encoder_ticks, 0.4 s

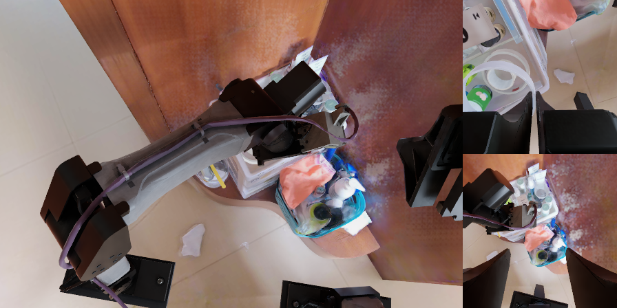R joints 12 75 138 -94 -1 -1, 198 -183 702, 83 20 -52, 24 -97 0, 60. L joints -43 104 89 -55 11 32, 277 -47 367, 11 -37 -92, -97 -24 -2, 4. Camera 49 0 1028, 31 5 -95, 16 -99 0
2190,2905,3619,982,2039,2039,60,1563,3232,3059,1423,2177,2407,4

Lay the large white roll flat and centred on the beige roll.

2183,2904,3612,992,2035,2043,60,1625,3243,2965,1510,2210,2474,0
